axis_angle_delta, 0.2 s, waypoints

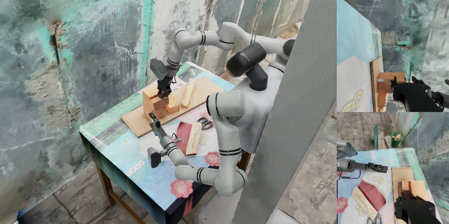R 399 118 206, 24 15 -96, 95 -21 21, 23. L 344 236 151, 95 -32 0, 0 0 100, 63. Camera -319 825 1040, 50 -53 -69, -72 -69 0

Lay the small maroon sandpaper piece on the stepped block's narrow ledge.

right position: 0.3 -0.2 -0.6; rotation: -0.71 -0.45 -0.54 0.3; gripper: 2.0
left position: 0.0 0.0 0.0; rotation: 0.60 0.68 0.42 0.1; gripper: 6.4
